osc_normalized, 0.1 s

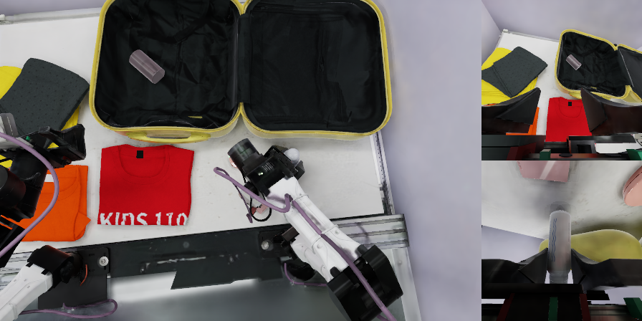R 215 -302 89, 27 -37 -89, 76 65 -4, 42. L 294 207 254, 96 -7 -28, -1 -97 23, 91. Camera 66 -159 885, 20 -2 -98, -10 -100 0

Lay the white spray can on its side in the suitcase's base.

[0.014, 0.066, 0.069, 0.100, -0.032, -0.040, 0.33, 0.000, 0.000, 0.000, 0.000, 0.000, 0.000, -1.00]
